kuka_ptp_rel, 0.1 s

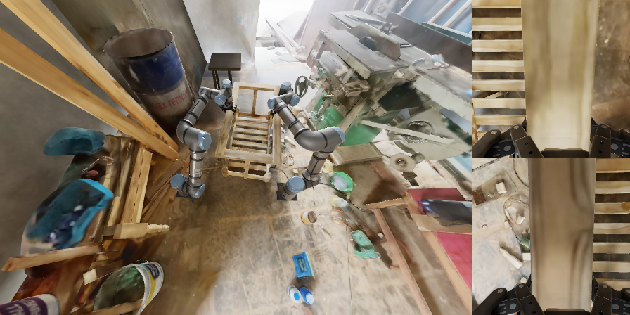R joints -68 -107 -73 -92 90 -152, 612 -361 480, -4 -2 -100, 12 99 -3, 70. L joints -109 -126 -49 -93 89 -193, 661 80 474, 4 -3 -100, 13 99 -3, 73. Camera -329 -19 1390, 49 2 -87, 3 -100 -1

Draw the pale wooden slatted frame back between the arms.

R: PTP_REL {A1 -0.05, A2 0.01, A3 0.04, A4 -0.05, A5 0.00, A6 -0.05}
R: GRIP(53.6)
L: PTP_REL {A1 0.00, A2 -0.01, A3 0.07, A4 -0.07, A5 0.00, A6 0.00}
L: GRIP(56.9)
